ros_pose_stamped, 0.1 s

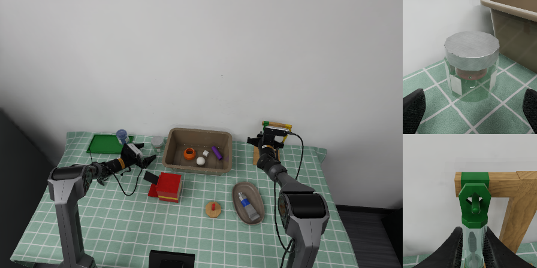R 573 -290 154, 93 -12 -36, -13 -99 1, 19. L 523 236 40, 73 -62 -30, -65 -76 -1, 89. Camera -58 -51 872, 65 4 -76, 7 -100 1
right_pose: {position: {x: 0.5728, y: -0.2899, z: 0.1543}, orientation: {x: 0.822, y: -0.050, z: 0.566, w: 0.039}}
right_gripper: {position: 0.0188}
left_pose: {position: {x: 0.5229, y: 0.2360, z: 0.0398}, orientation: {x: 0.756, y: -0.280, z: 0.556, w: 0.201}}
left_gripper: {position: 0.0888}

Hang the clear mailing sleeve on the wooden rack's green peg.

right_pose: {position: {x: 0.5728, y: -0.2899, z: 0.1543}, orientation: {x: 0.822, y: -0.053, z: 0.566, w: 0.035}}
right_gripper: {position: 0.0343}
left_pose: {position: {x: 0.5227, y: 0.2360, z: 0.0396}, orientation: {x: 0.756, y: -0.280, z: 0.556, w: 0.200}}
left_gripper: {position: 0.0901}
